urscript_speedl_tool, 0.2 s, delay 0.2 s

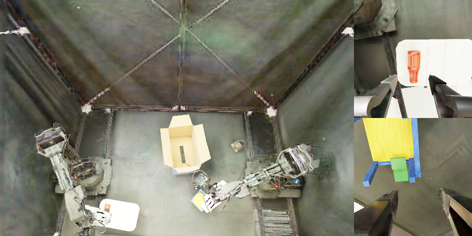R 184 1084 107, 1 100 0, 71 -1 70, 40. L -322 1054 50, 2 100 9, 99 -1 -17, 51. Camera 1239, 1 90 44, 100 -1 0

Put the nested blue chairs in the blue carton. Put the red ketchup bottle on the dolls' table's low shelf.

speedl(in_tool([-0.001, 0.000, 0.002, 0.00, 0.00, 0.00]), a=5) # right
rq_move(59) # right
speedl(in_tool([0.000, -0.001, 0.002, 0.01, 0.02, 0.01]), a=5) # left
rq_move(1) # left
